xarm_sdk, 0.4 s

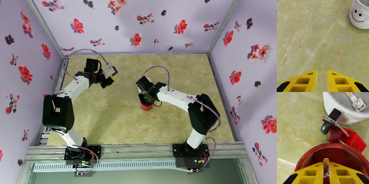R 296 -57 79, 34 16 -93, 36 -93 -2, 6. L 413 150 133, 45 -52 -73, -84 -53 -13, 11. Camera -162 -8 947, 51 -1 -86, -2 -100 0
right.set_servo_cartesian([295.9, -57.0, 79.0, -178.5, -21.8, 20.8])
right.set_gripper_position(57)
left.set_servo_cartesian([412.7, 150.3, 133.5, -169.9, -42.5, -64.3])
left.set_gripper_position(103)

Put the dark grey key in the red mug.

right.set_servo_cartesian([295.6, -62.9, 60.1, -179.8, -18.9, 21.7])
right.set_gripper_position(0)
left.set_servo_cartesian([412.9, 150.3, 133.4, -169.8, -42.5, -64.3])
